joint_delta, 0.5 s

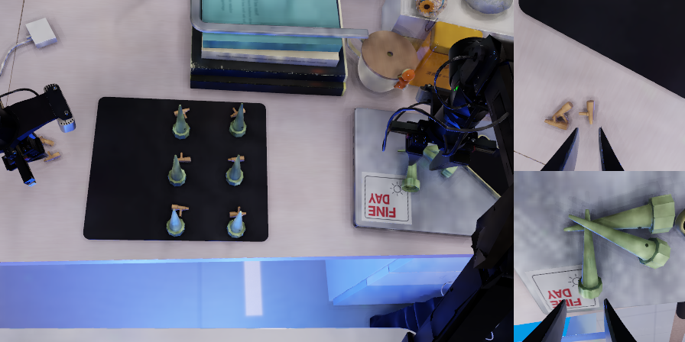R joints -12 114 96 -79 -1 0, 340 -362 85, -16 3 -99, -19 -98 0, 32. L joints 2 102 70 -47 16 62, 357 263 47, 15 -28 -95, -88 -47 0, 18. Camera 1 4 849, 38 -11 -92, -1 -99 11

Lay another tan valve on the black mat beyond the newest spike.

R498554542463500498499 L489517495528502488499
